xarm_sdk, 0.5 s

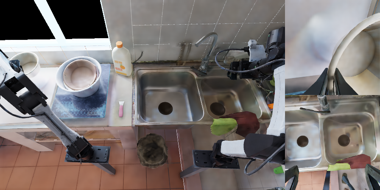R 276 -354 489, 48 0 -88, 1 -100 1, 98. L 345 688 341, 33 21 -92, 89 27 38, 10. Camera -157 31 1011, 52 2 -85, 4 -100 -1
right.set_servo_cartesian([275.7, -353.7, 489.2, 179.6, -28.4, 0.5])
right.set_gripper_position(850)
left.set_servo_cartesian([344.8, 688.0, 341.3, 157.8, -5.8, 109.2])
left.set_gripper_position(91)

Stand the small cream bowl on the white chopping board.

right.set_servo_cartesian([275.7, -353.6, 489.3, 179.6, -28.4, 0.5])
left.set_servo_cartesian([358.4, 731.8, 288.3, 158.4, -7.0, 134.3])
left.set_gripper_position(0)
